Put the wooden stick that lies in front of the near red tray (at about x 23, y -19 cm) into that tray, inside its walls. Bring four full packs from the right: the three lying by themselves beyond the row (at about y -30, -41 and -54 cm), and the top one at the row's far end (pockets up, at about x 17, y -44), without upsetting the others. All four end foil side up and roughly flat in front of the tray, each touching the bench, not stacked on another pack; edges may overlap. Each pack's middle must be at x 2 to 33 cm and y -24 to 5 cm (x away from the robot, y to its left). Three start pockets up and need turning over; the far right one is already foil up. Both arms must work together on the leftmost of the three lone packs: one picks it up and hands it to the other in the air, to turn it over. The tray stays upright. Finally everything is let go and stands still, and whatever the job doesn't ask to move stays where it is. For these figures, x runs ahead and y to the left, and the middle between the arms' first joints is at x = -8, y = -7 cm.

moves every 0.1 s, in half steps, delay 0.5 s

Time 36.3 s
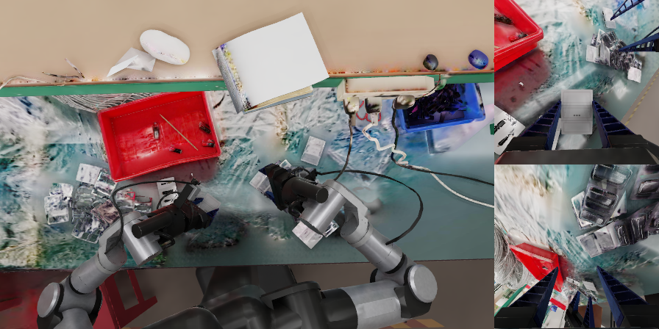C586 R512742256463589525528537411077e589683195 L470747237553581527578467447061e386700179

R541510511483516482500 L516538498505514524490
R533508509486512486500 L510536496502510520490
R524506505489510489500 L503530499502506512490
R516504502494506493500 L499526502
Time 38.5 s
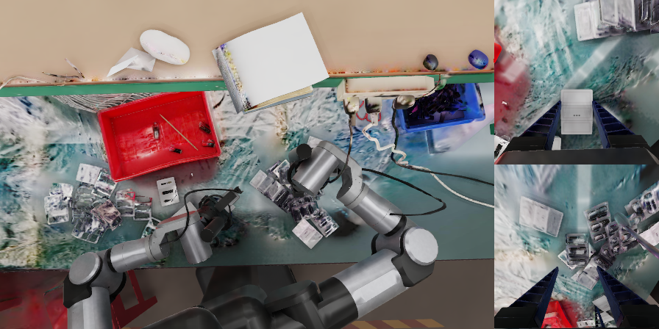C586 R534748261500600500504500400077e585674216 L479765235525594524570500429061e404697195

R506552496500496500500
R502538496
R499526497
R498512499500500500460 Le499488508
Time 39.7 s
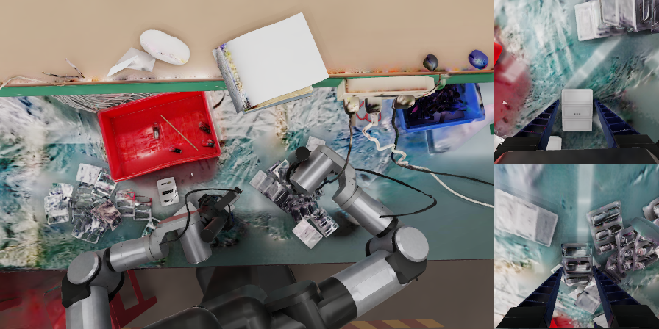C586 R536761260500600500507500400060e584679214 L479765235524594524570500429073e404695196

R501440503 L501440503
R502466501 L501466503
R501490503 L501488503
hold
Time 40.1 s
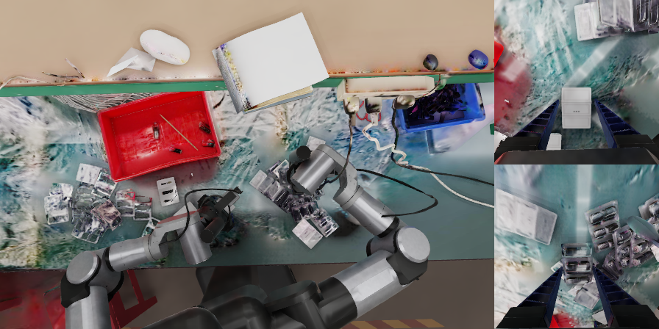C586 R536760259500600499507499400060e584679214 L479764235524594524570500429073e404695196

hold
hold
R482494497506492507490 L491494501497496492515
R464492494512486514490 L485490500495492485515
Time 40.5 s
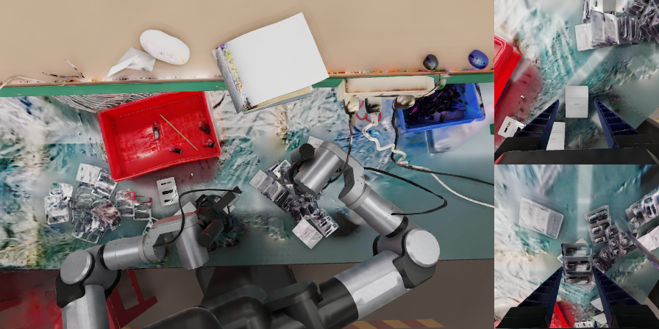C586 R536749260500600500507500400060e586673215 L479753235525594524570500429073e403691199

R450488490517480522490 L475488503494488478509
R444486490518476525490 L477486499493488475500
R444486490518478525490 L471484503494486474500
R442486489520478525490 L474482500492486473500
R442486489520476525490 L470484500492486473500
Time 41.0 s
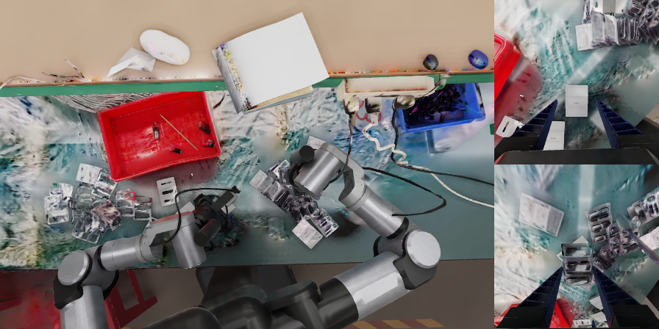C586 R533748260497600502510503401060e587673214 L478752235527593523571497430083e400691197

R442484489518476525490 L473484502492486473500
R442484489518478525490 L471486503492484473500
R442484489518478525490 L470484505494486474500
R442484489518478525490 L468486504494486474500
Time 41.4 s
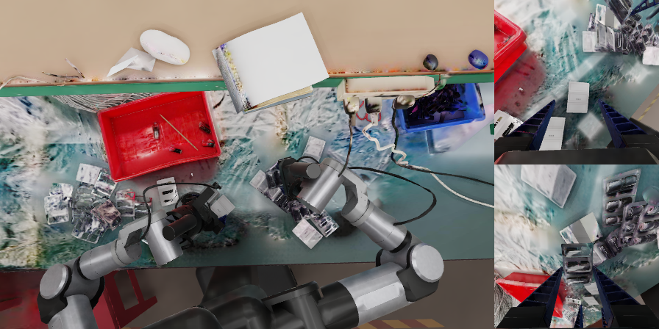C586 R522746258478597513525518405060e589676206 L472749235541588522575480437088e390693189

R444484490518478525490 L470486505492484473500
R443486487517478527490e485536468 L468488504491484475500
R443488487517478527490e483538473 L465486505491484475500
R444488490517480527490 L465486505492484473500
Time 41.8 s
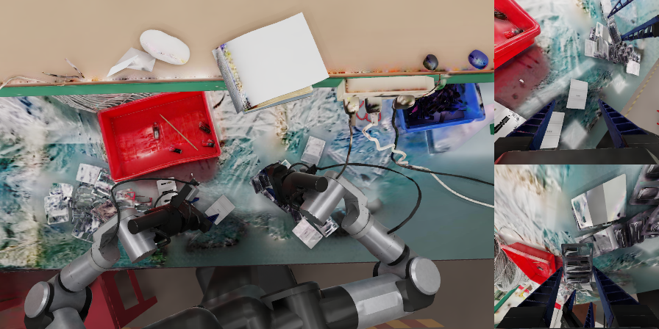C586 R510743256458589520536537414060e589681198 L467746235556580521575462446088e381694179

R444486490516480524490 L465488505494484474500
R444486490516478524490 L465488505493484475500
R441486491518478525490 L467488506491484475500
R444488490518478525490 L467488506491484475500
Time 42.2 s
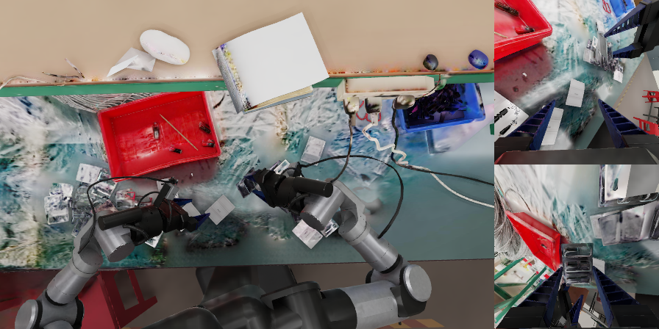C586 R498739253439576523541555427060e587687192 L461742236569569523571445456088e375696169

R444486490517478527490 L465488505491484475500
R443486492515478526490 L464486504491486475500
R444486490516478524490 L464488504491486475500
R444486490518478525490 L465488505492484473500e515522469
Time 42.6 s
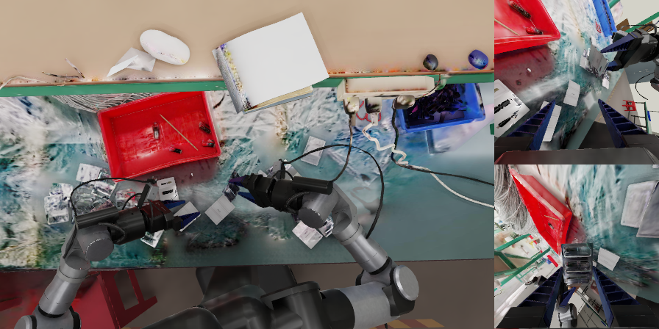C586 R487737251425563521541569441060e583693189 L456739236577558526564431465088e373697161

R444486490518478525490 L469488502492484473500e517524470
R442486489516478524490 L468488504492484473500
R442486489516478524490 L470488505492486473500
R444486490515476526490 L472488506492486473500
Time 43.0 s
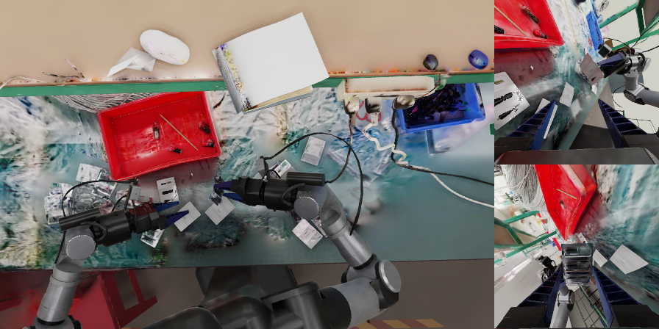C586 R474733248411543513535585460060e576702190 L449735236585542532550417476088e373700153

R444486490515476526490 L472488506491486475500
R443486492518478525490 L474486506491484475500
R444486490518478525490 L476486510492484473500
R452488491513480521490 L484488513492486473500
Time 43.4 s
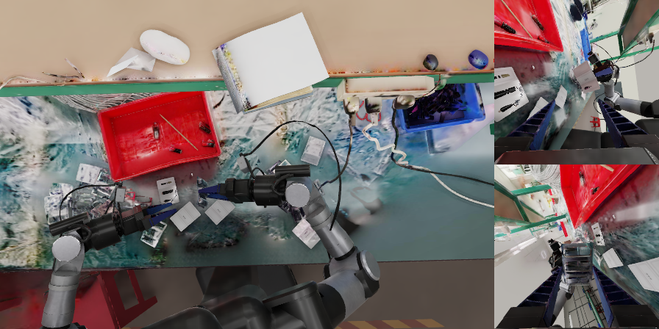C586 R464731246404528504526593475060e568709193 L443732237588529538537408485088e375703148

R461492495511484515490 L489488517492486473500
R479496498505492509490 L512492524494490482500
R494498500 L528498527498494490500
L533496525498498495500
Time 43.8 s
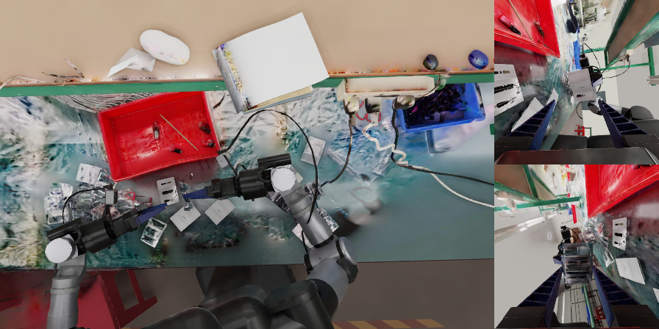C586 R452728243401510489511599491060e555715201 L438729238588515545520402493088e378706145

L527498520498498495500
L517498511
L516500509
L515500511
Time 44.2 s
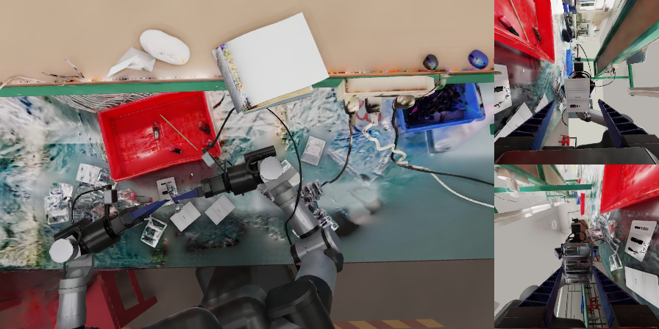C586 R444726242402500478500600500060e546716207 L436727241585503553503400499088e382709144

L518500509
L516500509
L516500509
L516500509
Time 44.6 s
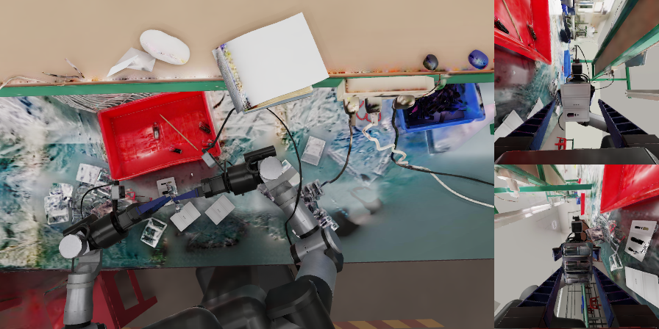C586 R444726242402500478500600500060e546717207 L441726245584500554500400500088e385711146

L512500507
L507500505500500500460
L504500502500500500460
L502500501500500500460
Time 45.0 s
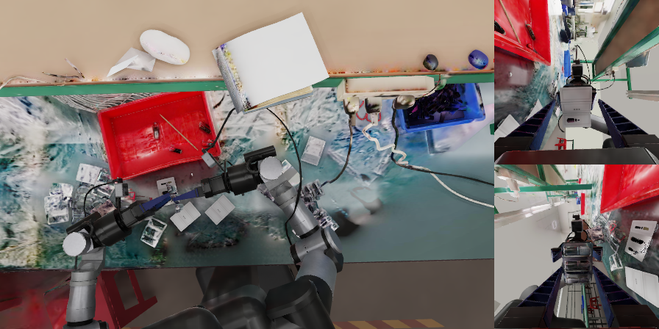C586 R444726242402500478500600500060e546717207 L444726247584500554500400500088e386712147

L502500501500500500460
L502500501500500500460
L502500501500500500460
hold
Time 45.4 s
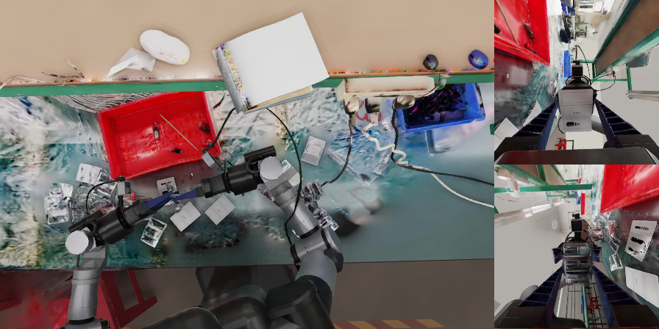C586 R444726242402500478500600500060e546717207 L446726248584500554500400500068e386712148

hold
hold
hold
R500500500500500500520
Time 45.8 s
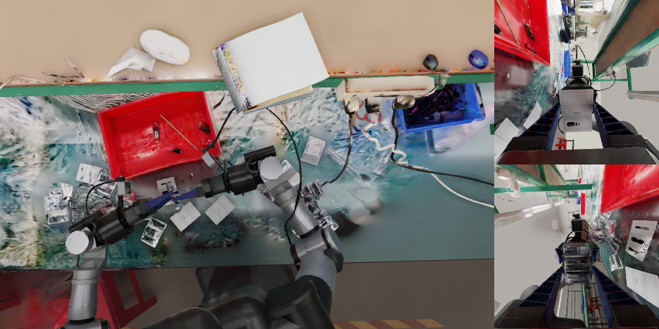C586 R444726242402500478500600500060e546717207 L446726248584500554500400500061e386712148

R500500500500500500520
R500500500500500500517
hold
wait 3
R527500507 L491504496500500506490
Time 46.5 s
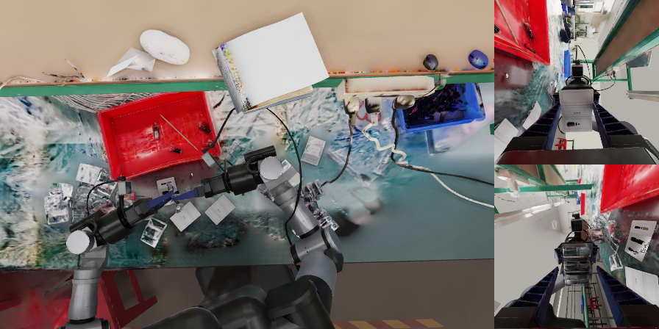C586 R444726242402500478500600500077e546716207 L446726248584500554500400500061e386712149

R557500513501502498500 L483508493496500514490
R553504518 L485508494497500512490
R551508519503506488500 L499510497496500514490
R560512523502510479500 L505516504495500522490
R563512526503512477500 L507510505495500522490
R562512523504512476500 L508510506495500524490
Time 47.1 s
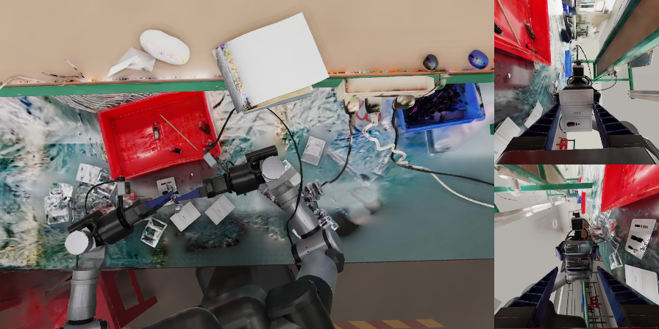C586 R448726242402500478500600500079e548716207 L445727248584503554503400501061e385712148

R565514527505512472500 L508516506495502528490
R547510522504510480500 L507510505498502521490
R547510522504510480500 L507510505496502520490
R561516525504512474500 L507518505494500526490
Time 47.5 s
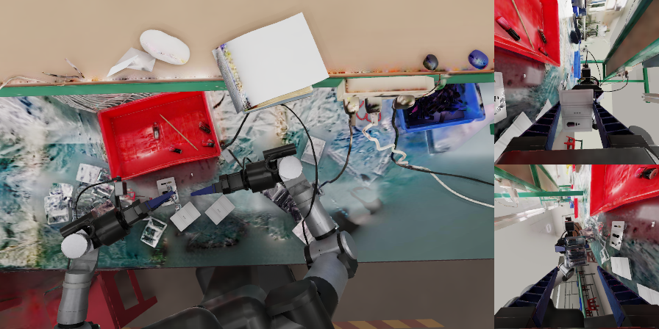C586 R458728246402508482508600500079e555713205 L444729248583514554514401504061e381709147

R549510522505510478500 L507508505498500521490
R548510520503510477500 L507510503496502520490
R559516524503514473500 L506516507494502526490
R549510522504510480500 L506508507498502521490
